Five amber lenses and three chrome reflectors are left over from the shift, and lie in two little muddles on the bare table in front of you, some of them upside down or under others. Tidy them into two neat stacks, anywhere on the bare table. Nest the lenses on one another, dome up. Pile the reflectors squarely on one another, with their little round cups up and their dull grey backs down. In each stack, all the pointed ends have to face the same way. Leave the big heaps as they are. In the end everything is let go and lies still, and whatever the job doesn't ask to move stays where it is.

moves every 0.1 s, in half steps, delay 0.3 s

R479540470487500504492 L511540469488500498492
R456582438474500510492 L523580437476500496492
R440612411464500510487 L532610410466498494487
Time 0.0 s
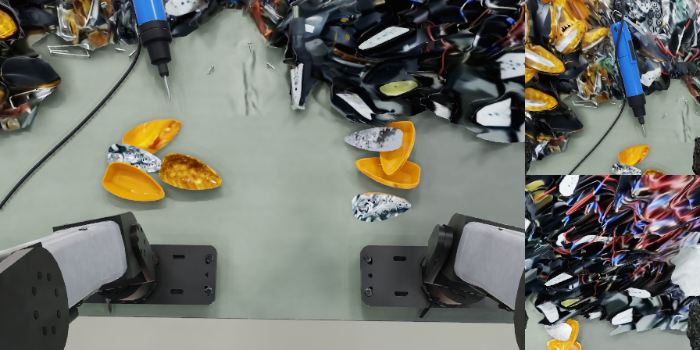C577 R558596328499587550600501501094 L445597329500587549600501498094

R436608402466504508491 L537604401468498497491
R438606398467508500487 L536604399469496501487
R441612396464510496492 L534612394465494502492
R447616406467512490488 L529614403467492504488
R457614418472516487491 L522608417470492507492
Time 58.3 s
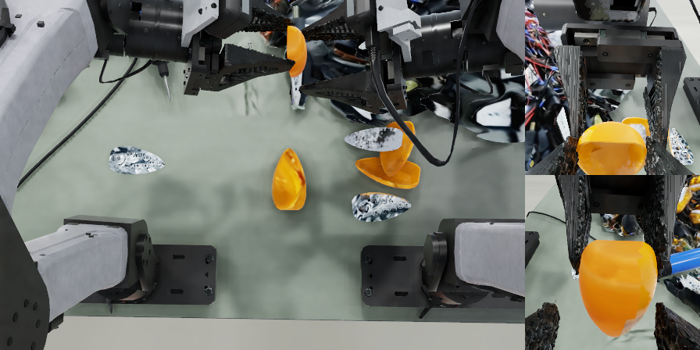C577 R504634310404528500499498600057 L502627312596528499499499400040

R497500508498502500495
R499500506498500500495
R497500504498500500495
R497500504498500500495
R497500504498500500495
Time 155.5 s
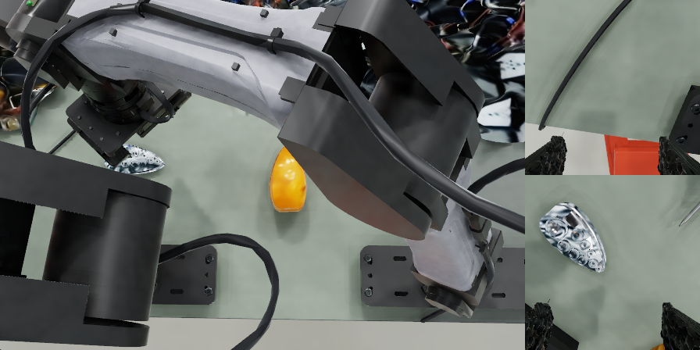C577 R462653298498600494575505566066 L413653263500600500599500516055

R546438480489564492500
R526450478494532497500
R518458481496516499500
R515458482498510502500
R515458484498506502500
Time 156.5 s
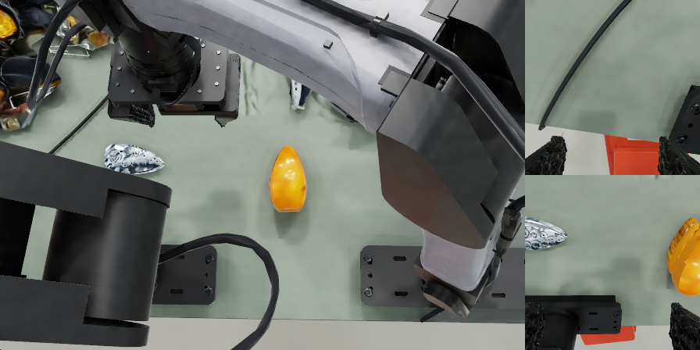C577 R475640297501599486600499499074 L413653263500600500599500516055

R498504502
R498504502
R498504502
R498504502
R498504502
R498504502
R498504502
R498504502
R498504502
R498504502
R498504502
R498504502
R498504502
R498504502
R498504502
R498504502
R498504502
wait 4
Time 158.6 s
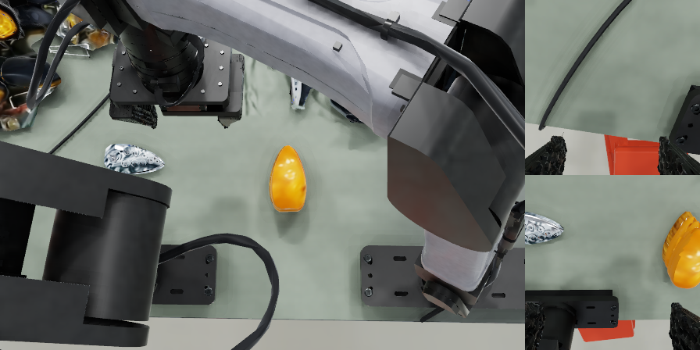C577 R476639296502599485600498499074 L412653263500600500599500516055

hold
hold
hold
hold
hold
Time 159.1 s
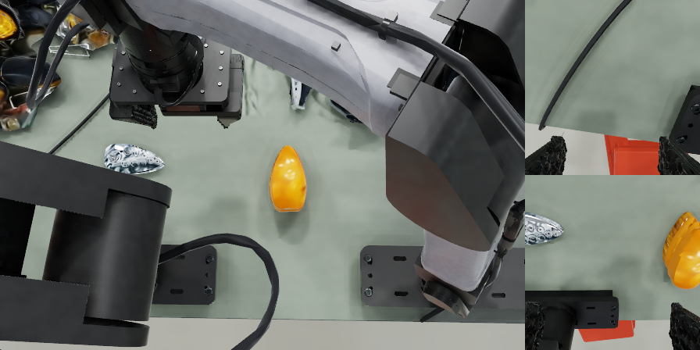C577 R476640296502599485600498499074 L412653263500600500599500516055

done
